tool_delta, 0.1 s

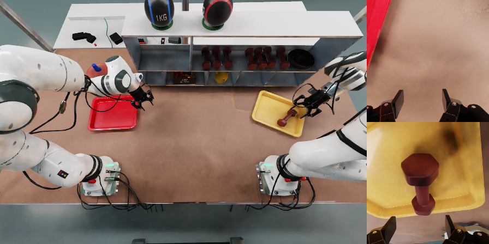R 714 840 369, -56 73 -40, 64 8 -76, 77. L -241 835 420, 27 94 -21, 83 -12 55, 63. Camera 935, -1 94 35, 100 1 0

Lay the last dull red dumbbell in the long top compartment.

R507498500501501501499 L500500500
